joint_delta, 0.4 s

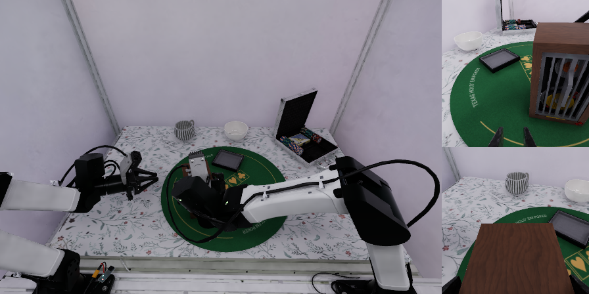R joints 76 119 86 -2 54 30, 257 83 164, 90 28 -34, 29 -96 0, 95. L joints -6 79 20 33 53 23, 292 236 128, 46 -85 -25, -88 -47 -4, 18. Camera -167 -1 655, 76 2 -65, 2 -100 0

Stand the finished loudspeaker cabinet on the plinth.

R491516484596521449500 L512572465692475402500
